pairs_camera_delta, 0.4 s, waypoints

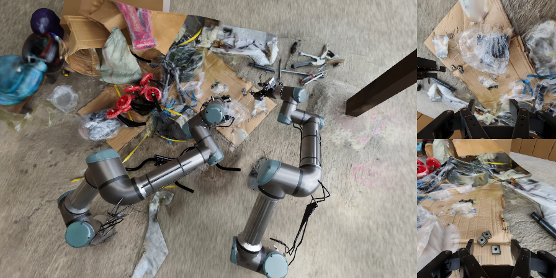R 282 -299 1375, -55 -27 79, 65 -73 21, 70. L 49 -209 1202, 8 -36 93, -95 26 18, 66. Camera 1344, 0 -27 -96

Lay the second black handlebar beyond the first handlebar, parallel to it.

R: position x=+3 y=+1 z=-16 rotation rx=+0.1 ry=+0.0 rz=+0.0 grip=+1 | L: position x=+0 y=+0 z=+0 grip=+1
